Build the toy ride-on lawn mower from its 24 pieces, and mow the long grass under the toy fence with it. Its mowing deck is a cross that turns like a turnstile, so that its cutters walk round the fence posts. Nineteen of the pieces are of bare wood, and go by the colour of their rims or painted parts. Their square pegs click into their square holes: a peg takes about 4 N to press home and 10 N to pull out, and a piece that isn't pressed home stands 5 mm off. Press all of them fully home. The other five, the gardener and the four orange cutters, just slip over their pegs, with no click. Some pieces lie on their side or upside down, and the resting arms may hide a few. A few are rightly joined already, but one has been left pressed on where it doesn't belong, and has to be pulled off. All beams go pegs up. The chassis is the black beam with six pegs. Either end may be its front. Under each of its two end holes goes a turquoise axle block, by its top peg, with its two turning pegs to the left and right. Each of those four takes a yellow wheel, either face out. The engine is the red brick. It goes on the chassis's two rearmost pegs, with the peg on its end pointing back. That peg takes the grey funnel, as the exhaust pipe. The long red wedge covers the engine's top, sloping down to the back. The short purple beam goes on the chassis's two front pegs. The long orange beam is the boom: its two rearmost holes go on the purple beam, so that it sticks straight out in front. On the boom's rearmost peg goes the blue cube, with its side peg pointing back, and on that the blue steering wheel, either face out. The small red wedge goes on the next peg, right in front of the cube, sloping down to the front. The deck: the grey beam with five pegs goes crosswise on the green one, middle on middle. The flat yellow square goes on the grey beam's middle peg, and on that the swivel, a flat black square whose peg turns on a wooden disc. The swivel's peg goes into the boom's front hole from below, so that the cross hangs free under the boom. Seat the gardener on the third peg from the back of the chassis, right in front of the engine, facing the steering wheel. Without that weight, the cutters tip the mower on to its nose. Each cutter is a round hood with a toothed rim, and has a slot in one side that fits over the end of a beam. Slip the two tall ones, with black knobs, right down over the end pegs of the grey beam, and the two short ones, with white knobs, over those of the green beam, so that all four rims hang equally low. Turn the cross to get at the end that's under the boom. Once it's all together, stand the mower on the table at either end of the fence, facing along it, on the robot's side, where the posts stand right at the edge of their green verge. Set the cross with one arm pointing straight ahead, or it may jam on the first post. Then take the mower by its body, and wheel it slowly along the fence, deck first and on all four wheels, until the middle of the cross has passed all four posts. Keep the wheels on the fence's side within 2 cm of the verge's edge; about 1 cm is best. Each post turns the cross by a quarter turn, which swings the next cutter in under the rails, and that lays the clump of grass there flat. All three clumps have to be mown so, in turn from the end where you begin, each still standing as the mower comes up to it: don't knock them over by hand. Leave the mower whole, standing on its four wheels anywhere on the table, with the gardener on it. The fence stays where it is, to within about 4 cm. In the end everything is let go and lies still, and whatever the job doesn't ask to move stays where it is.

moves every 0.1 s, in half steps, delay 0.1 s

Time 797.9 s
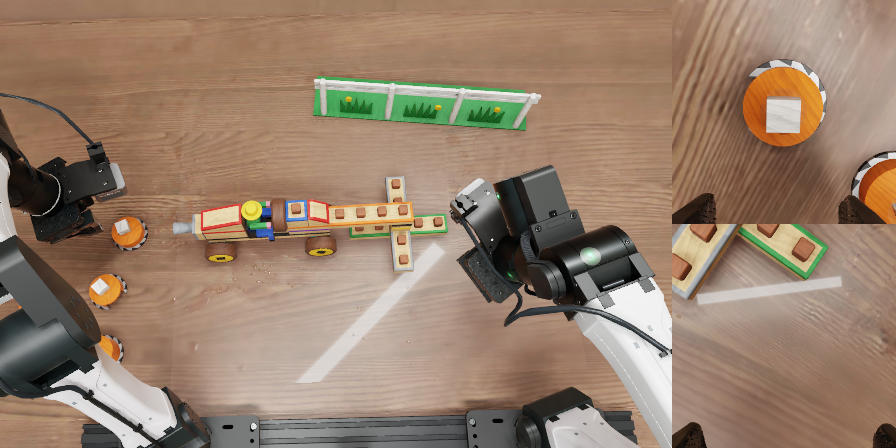C570 R550685308487593533578489561058 L409700324523597507541497409045

L503488501
L501490502
L500496500
hold
hold
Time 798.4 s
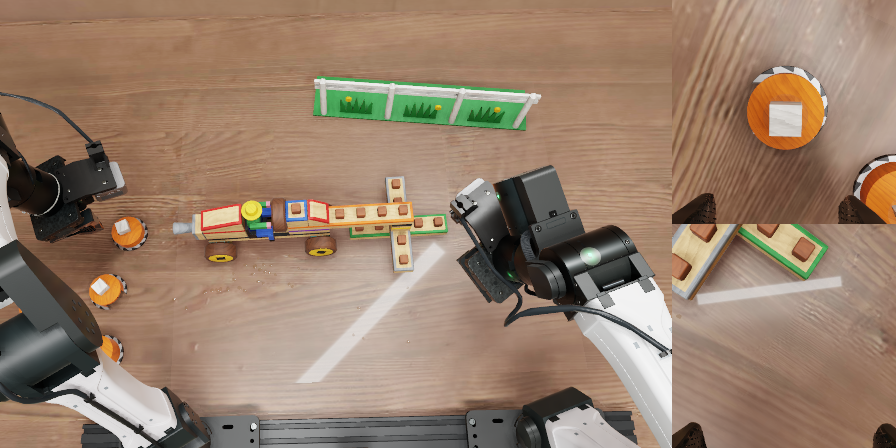C570 R550685308487593533578489561058 L410699325523597509540499409045

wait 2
L515526499497502497500
L527552499494502496500
L528552497492502494500
L525554498492500496500
L515556501495498498500
L512554498492496496500
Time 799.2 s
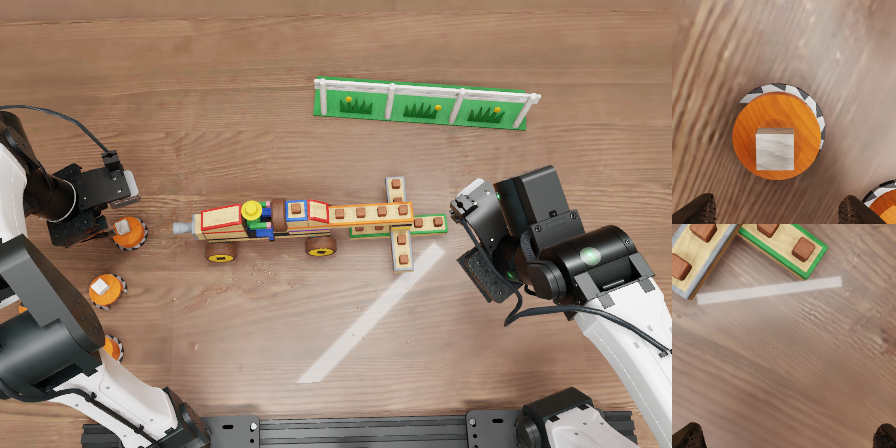C570 R550685308487593533578489561058 L413707325523597509539499408045

L514550497492496494500
L515548499492496496500
L516550497490498495500
L516546497490498495500
L512542498490498495500
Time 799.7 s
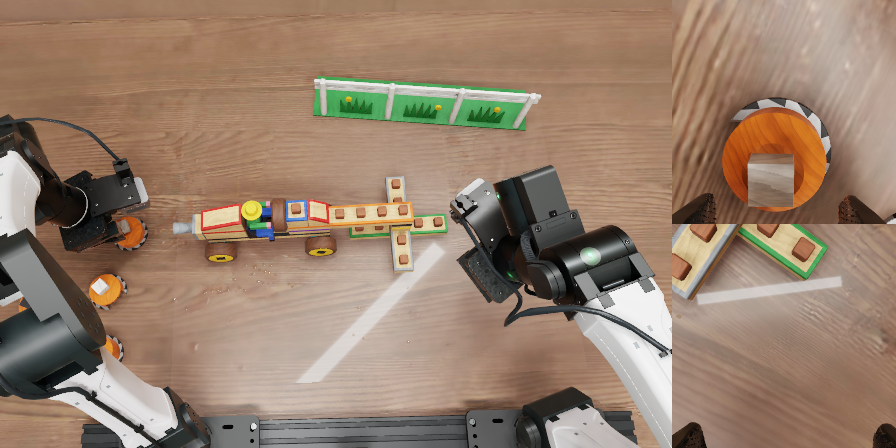C570 R550685308487593533578489561058 L414712325523597510539500408045

L511534496490498495500
L509528497490498495500
L504524499495496498500
L499520503496496499500
L495516504497494499500
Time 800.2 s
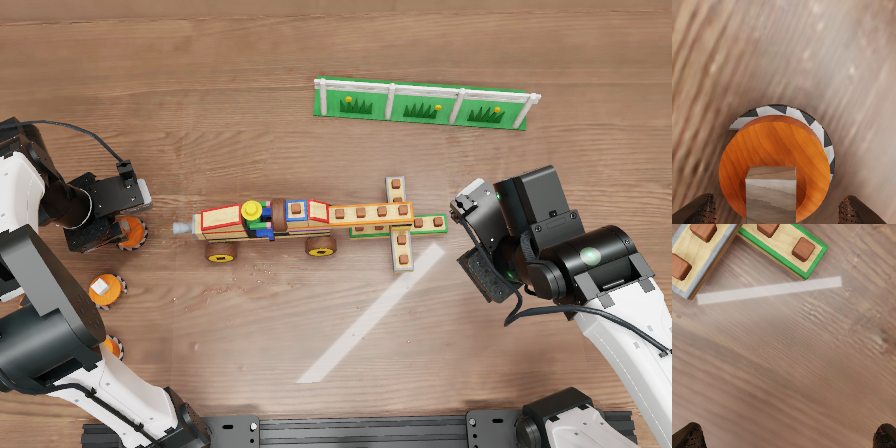C570 R550685308487593533578489561058 L414713326523597510539500408045

L495514504497494499500
L496514501496496499493
L498514501495496498493
L497514499495496498500
L498514501495496498500
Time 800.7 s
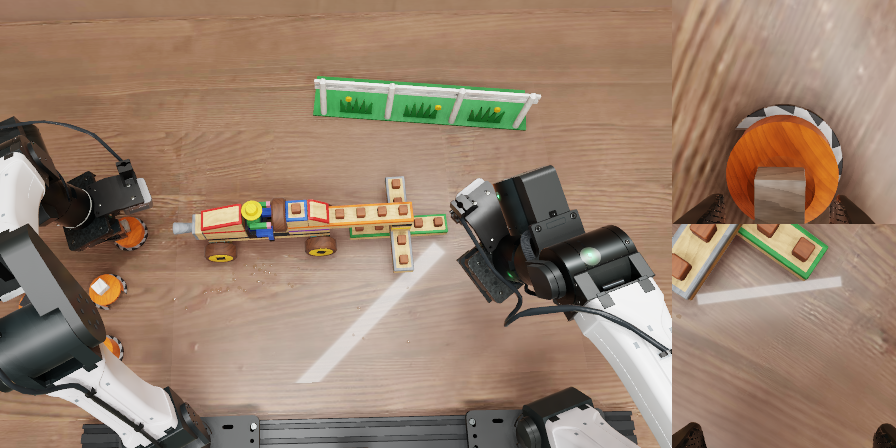C570 R550685308487593533578489561058 L414713326523597511539501408038

L500514500495496498500
L500514500495498498500
L498510501497498499494
L497504503500498500494
L497500503
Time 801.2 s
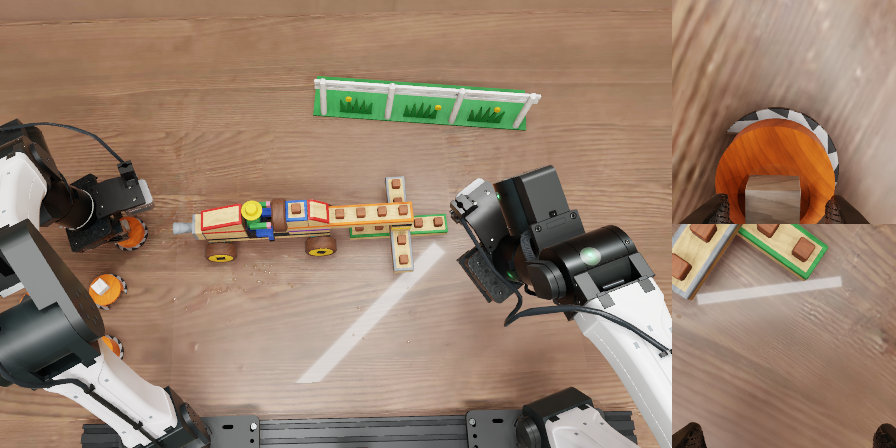C570 R550685308487593533578489561058 L414715326524597509541498409033

L497500503
L499500503
L499498504
L499498503500500500495
L499498503500500500495
L497498503
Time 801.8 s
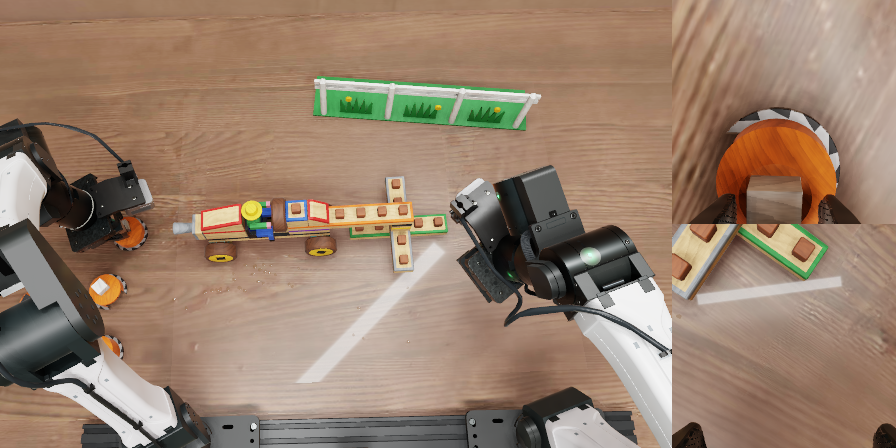C570 R550685308487593533578489561058 L414716326524597509541498409028

L499498503
L499498503
hold
L499498503500500500472
L500500500500500500472
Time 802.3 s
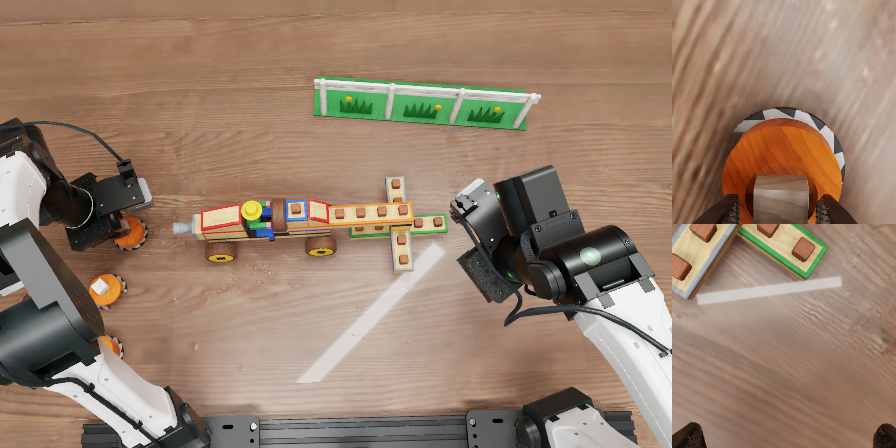C570 R550685308487593533578489561058 L414715326523597509541499409017

L500500500500500500484
L500500500500500500484
L501500497500500500484
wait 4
R520484504500512500500 L498482505503500501490
R541470509499522503500 L495462510506500504490
R565466516501536504500 L493444511508500504490
R573468522506542504500 L495430510508500504490
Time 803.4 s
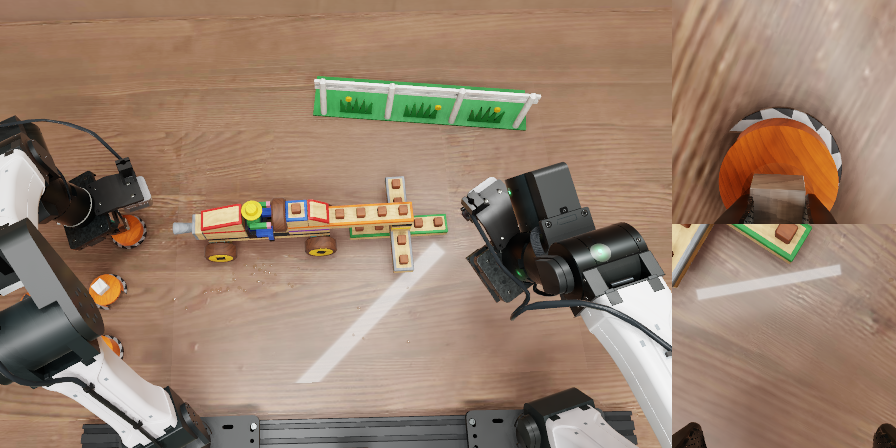C570 R556683308491594533584490553058 L413714327524597509541498409017

R579480515503544503500 L497412503505500502490
R582482510503546503500 L500398500503500503490
R573482509505540502500 L499390504506500504490
R563484506505536502500 L497388510510500505490
R558484503505532502500 L495390510510500505490
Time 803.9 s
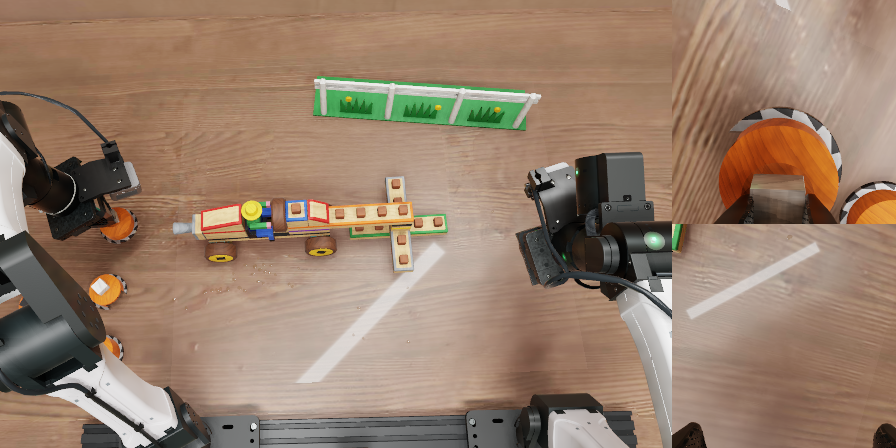C570 R572683310500594534596491526058 L414698325525597505541494409017

R537484504505522502500 L496420508510500505490
R537486504504522501500 L501420510513500506490
R546488504504526501500 L511414507511498507490
R556490502504530501500 L514396510513498508490
R539490504504522501500 L514418510513500508490
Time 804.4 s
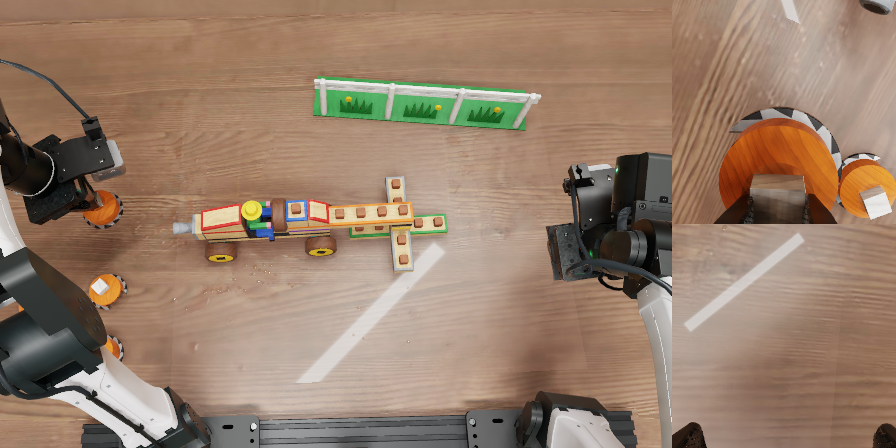C570 R582683309505594534599492509058 L414683326524597507542496409017

R532500506504518501500 L537440517508492510490
R532510506504518501500 L560456520501486508490
R537520502503520501500 L575458523494480508490
R524524496499514503500 L575462523495474510490
R511520494497508503500 L573472522496470512490
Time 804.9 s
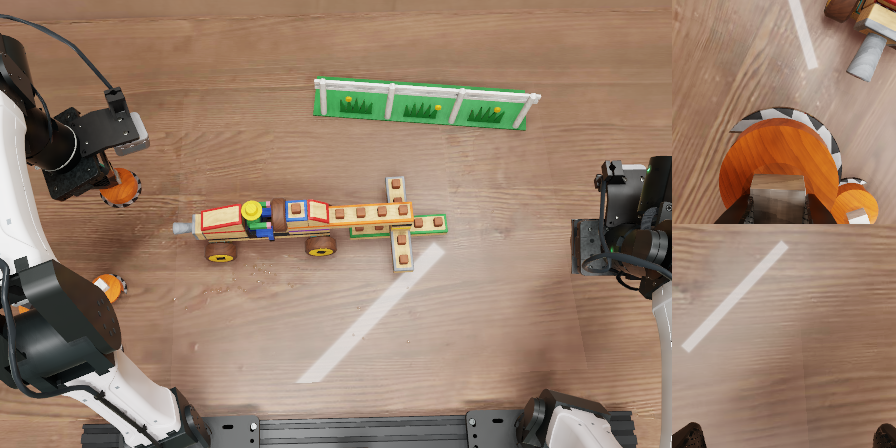C570 R588683310509593536600492497058 L426676332521597508546497411017

R503514497 L575480521494468513490
R501512497 L544480512498474511490
R501512497 L543482515499472511490
R501512497 L552486516499472511490
R501510497 L570486519500472513490
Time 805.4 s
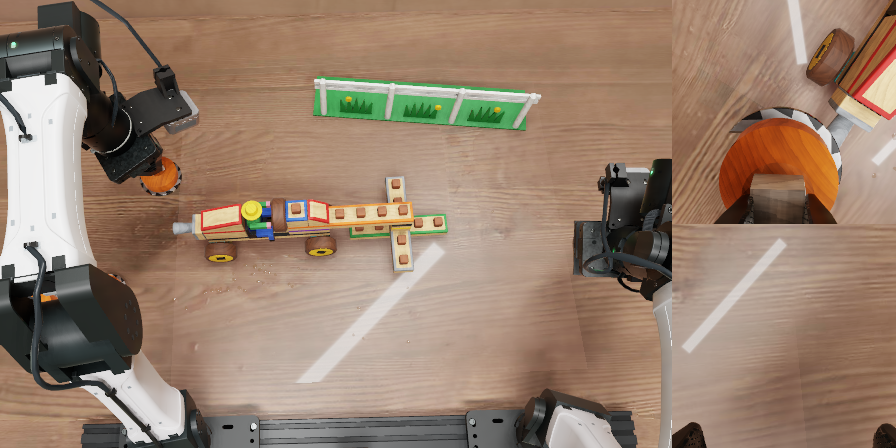C570 R589684310509593535600492496058 L440675335516599505558495419017

R501506497 L549488515501478510490
L546490516501474510490
L553492518501472510490
L570494520502472512490
L550498517501478510490
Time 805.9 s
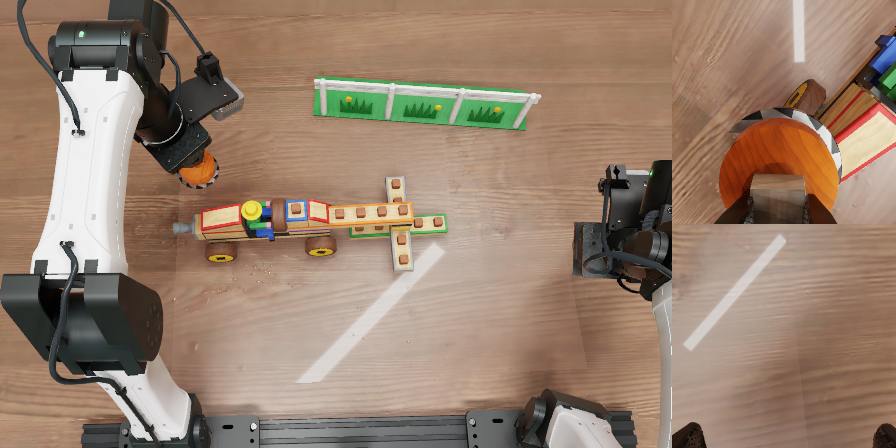C570 R589685310509593535600492495058 L455674337512599506568497426017

L548500516503474509490
L554498515503472509490
L572496518505472509490
L551498514504478507490
L548498511504476507490
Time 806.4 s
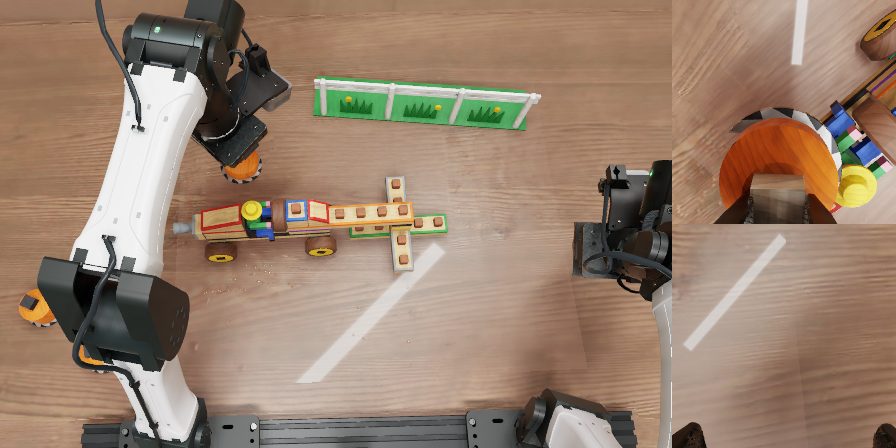C570 R589685310509593535600492495058 L470674339509599507576498435017

L555496513507472508490
L574496513507470508490
L552498510506478506490
L549498509506474506490
L555496507508472506490
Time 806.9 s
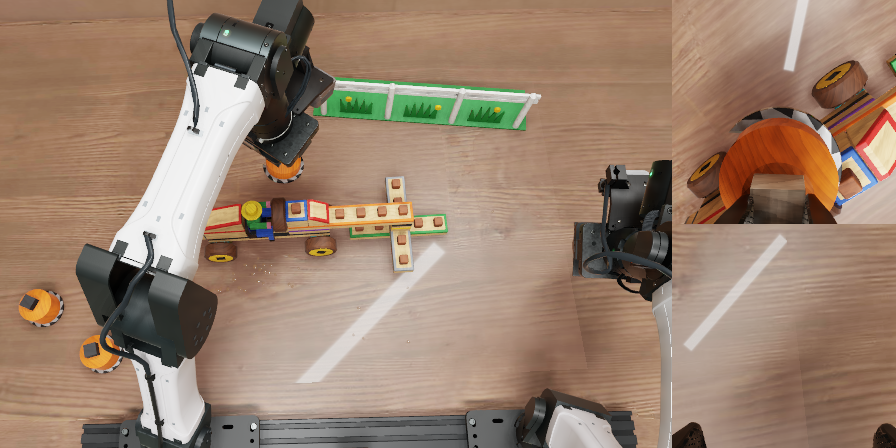C570 R589685310509593535600492495058 L482674339507599510584499445017

L572496507511470507490
L552498503508478506490
L548498505508474506490
L554496505510470505490
L568496502512468504490
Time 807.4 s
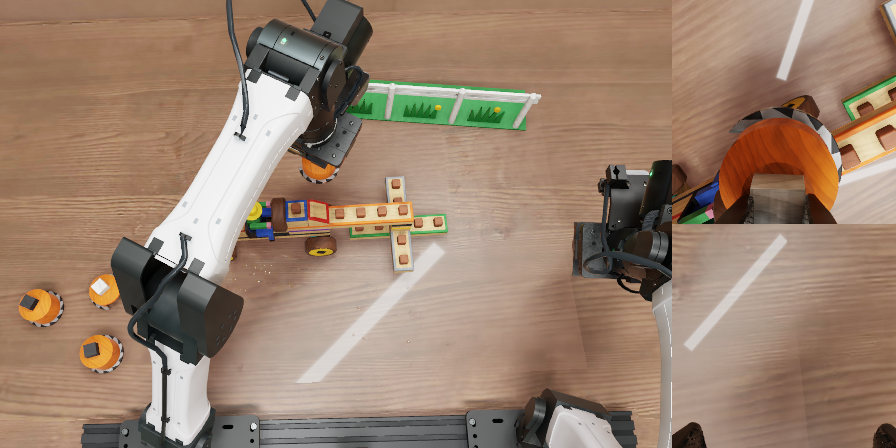C570 R589685310509593535600492495058 L496674339506599515590501457017

L550498498508476504490
L548498498509474501490
L554496498515470499490
L564496495516468497490
L577496491515468495490
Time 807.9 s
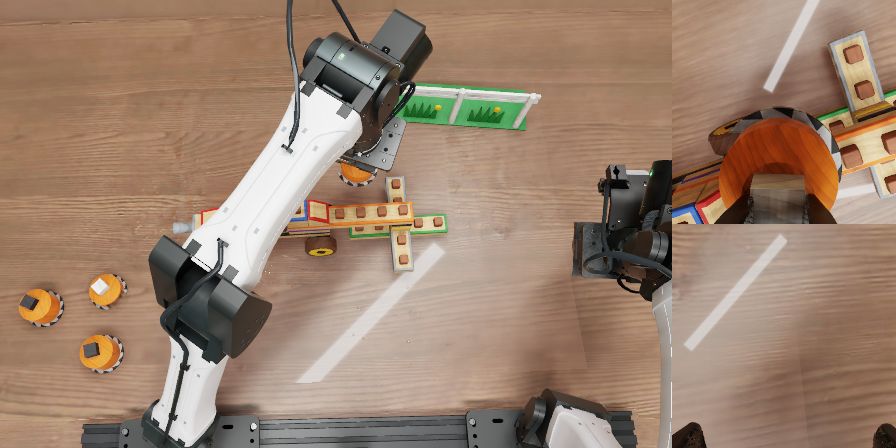C570 R589685310509593535600492495058 L511674336506598519595500470017

L575496491515466495490
L576496493515464495490
L549496500512472498490
L547498497511470496490
L552498493515468493490
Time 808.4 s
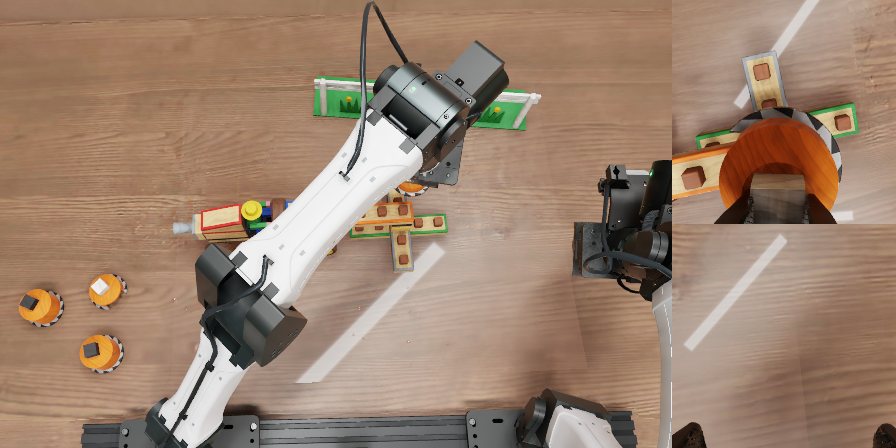C570 R589685310509593535600492495058 L527674333509596525599495485017

L559500488514468491490
L565520486513470494490
L558540491509470497490
L545548495506472500490
L521566499503478508490
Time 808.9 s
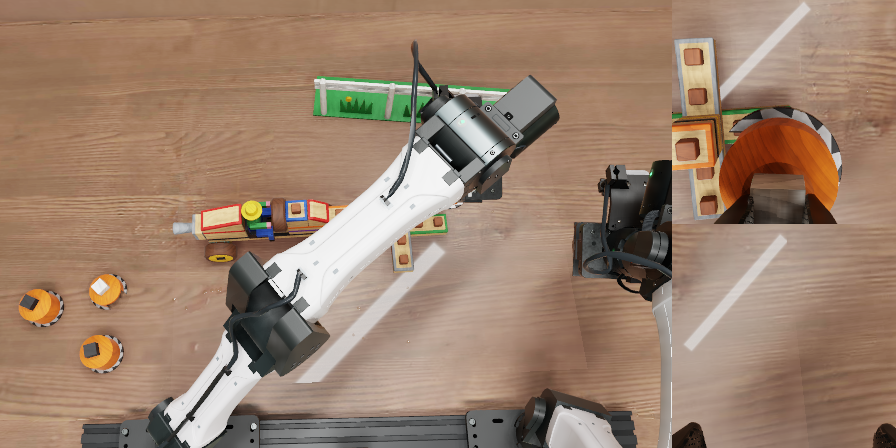C570 R589685310509593535600492495058 L541678329512595530599488500017

L503582503499486515490
L491590505496490520490
L489574504498494520490
L491564503501496515490
L491554505504498511490
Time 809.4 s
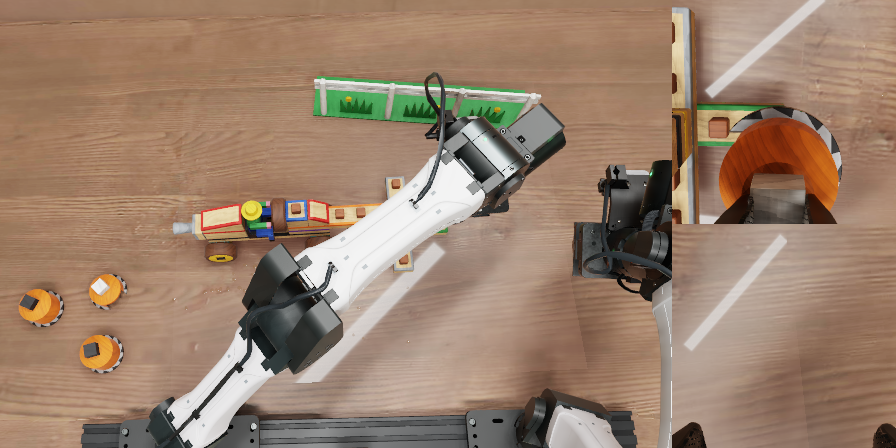C570 R589685310509593535600492495058 L543691329506596527599492506017

L488550502504498511490
L488538502506500511490
L488528502507500508490
L488520502507500508490
L486514503507500508490
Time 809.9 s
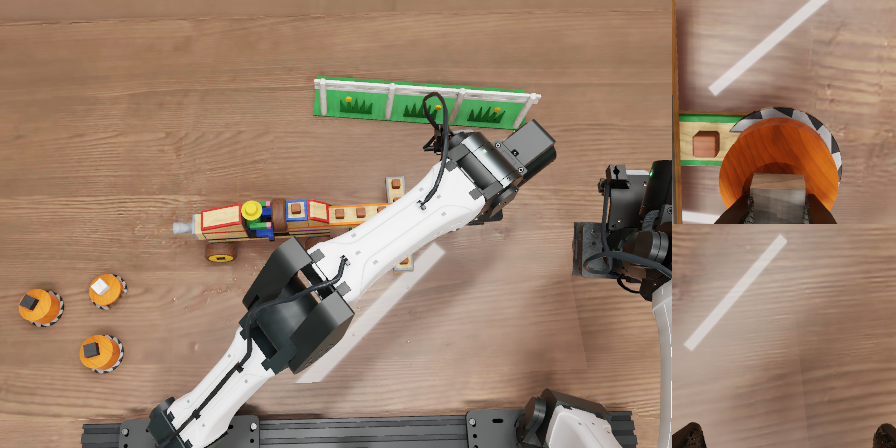C570 R589685310509593535600492495058 L542701329504597525600494507017

L489508504508500506490
L489508504508500506490
L488508502508500506490
L489500504508500506490
L489492504508500506490
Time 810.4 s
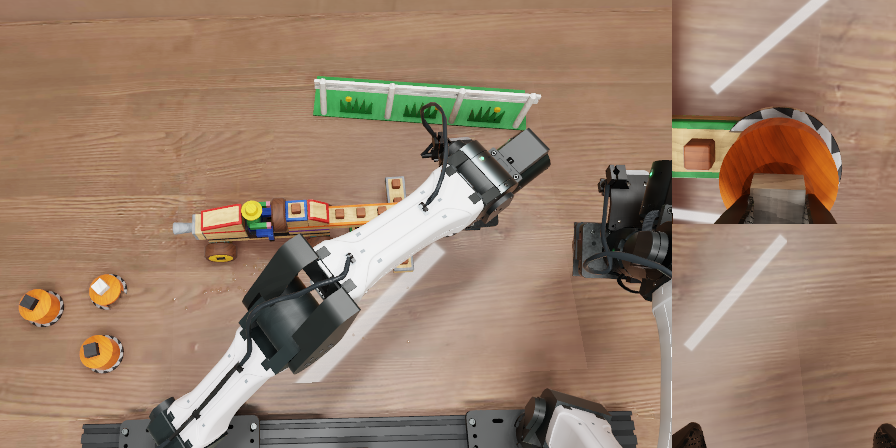C570 R589685310509593535600492495058 L542705328504597525600494507017

L489486504508500506490
L489486504508500506490
L491486505508500506490
L491486505508500506490
L491486503508500504490
L494488502507500502490
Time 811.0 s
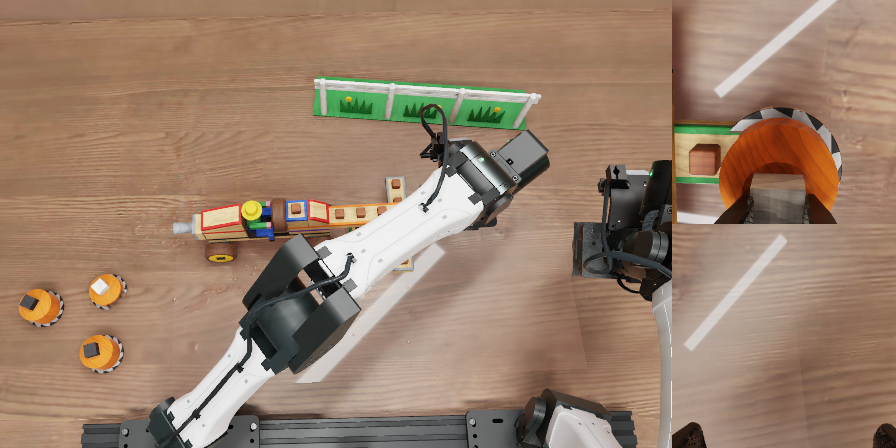C570 R589685310509593535600492495058 L542705329502596527600496507017

L496488499
L500486500
L502488499
L502494499
hold
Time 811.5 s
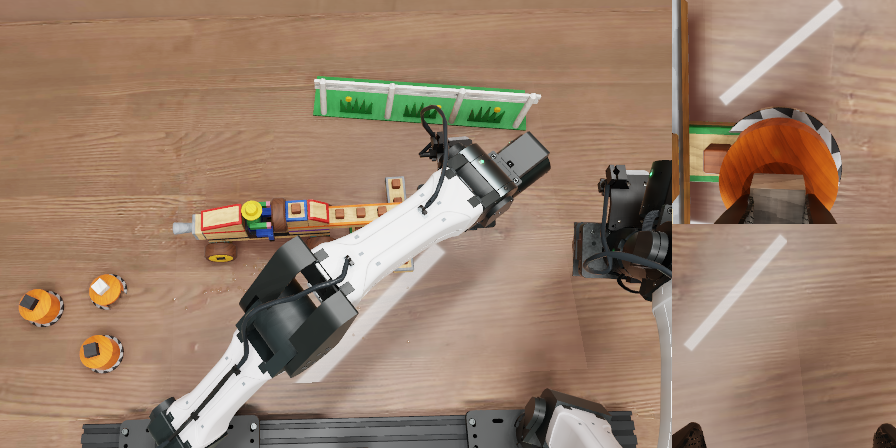C570 R589685310509593535600492495058 L541703329501596529600497507017

L502504499
L502504499
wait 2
L502508499498500501490
L502514499497500503490
L502514499
L504520499
L504526501495500504490
L504526499495500504490
L504526501495500504490
L503526501495500504490
L504526501495500504490
L504526501495500504490
L504526501495500504490
L504522501
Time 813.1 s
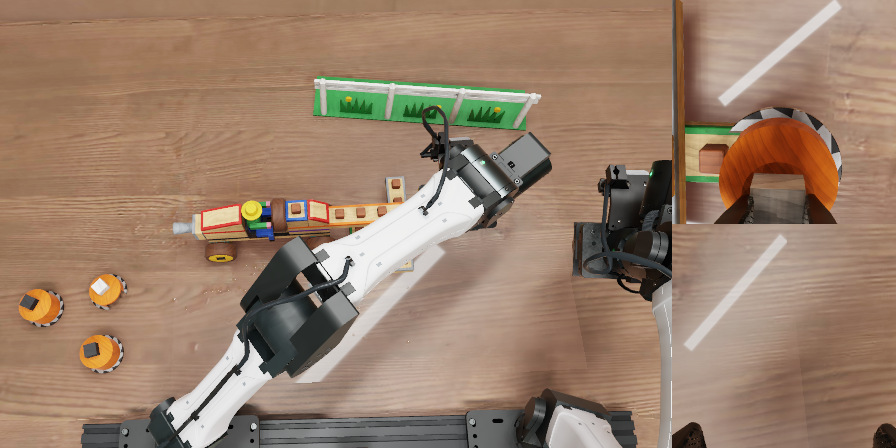C570 R589685310509593535600492495058 L542705329501596528600497507017

L502514499
L502502499
hold
hold
hold
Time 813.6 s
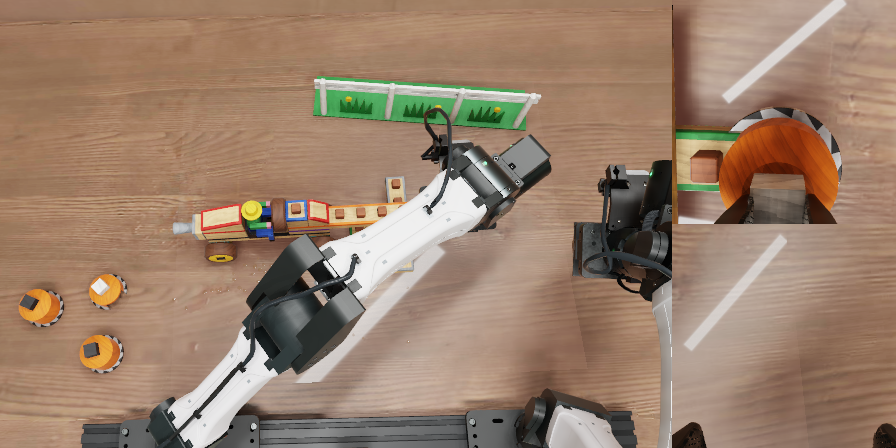C570 R589685310509593535600492495058 L542707329500596528600498507017

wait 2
L499502498
L497504497499500503490
L497504497
L499504498
hold
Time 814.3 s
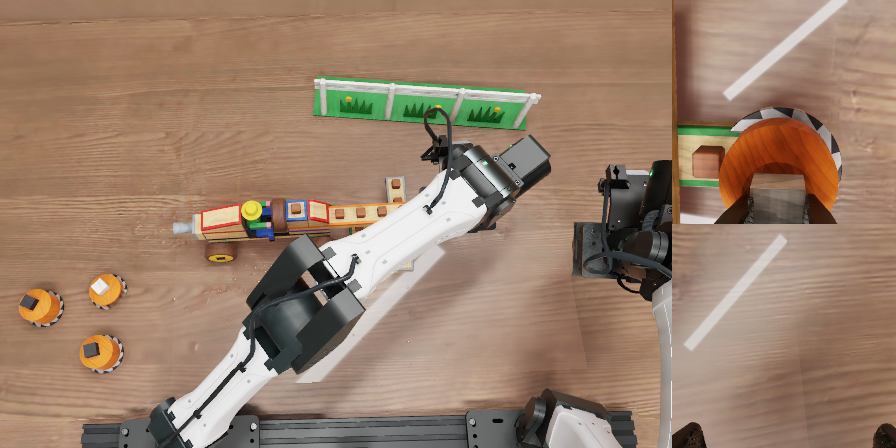C570 R589685310509593535600492495058 L542707329500596527600498506017

hold
hold
hold
hold
hold
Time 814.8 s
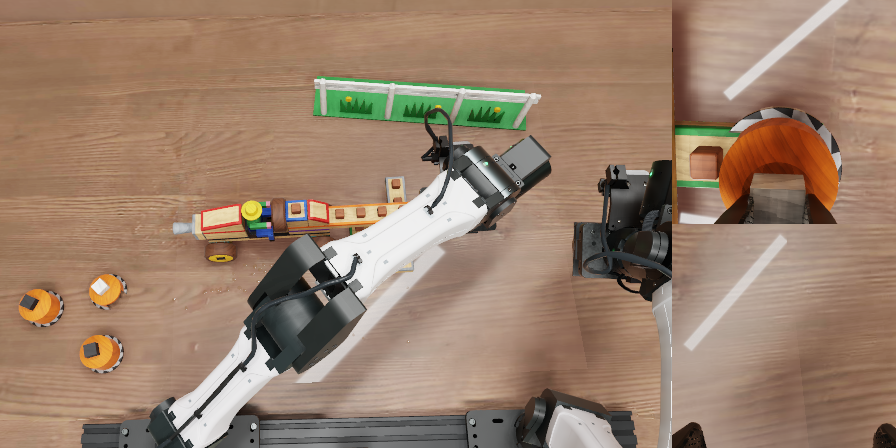C570 R589685310509593535600492495058 L542707329500596526600499506017

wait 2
L498506501
L498510501
L495514498499500503490
L492518496498500505490
L492520496498500505490
L490520497498500507490
L490516497498500507490
L491512499
L492510501
L492508501
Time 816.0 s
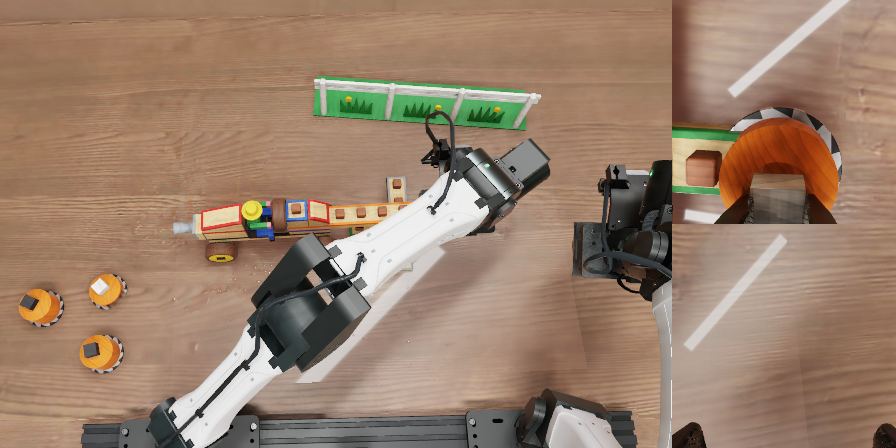C570 R589685310509593535600492495058 L542710328498597525600500506017

L491510499499500504490
L490514497498500507490
L493520498499500504490
L496522499
L494520496503500501490
L494520496504500499490
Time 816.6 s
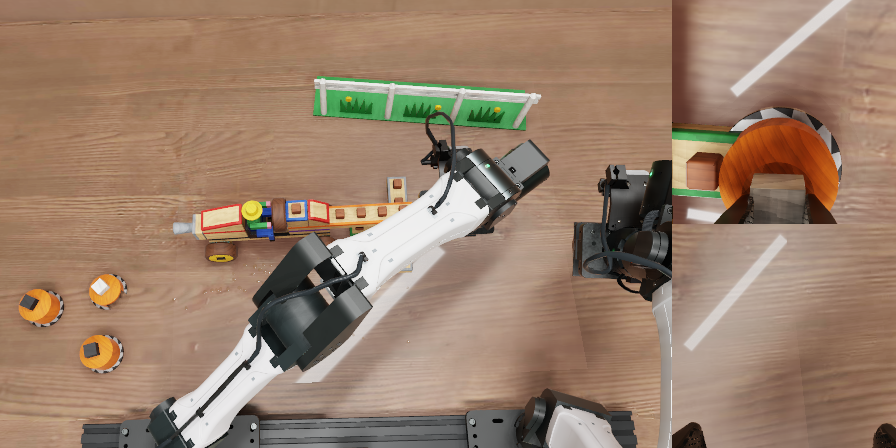C570 R589685310509593535600492495058 L542711329498597526600501506017

L491514492
L489500493
L488494496
L488492496
L488492496
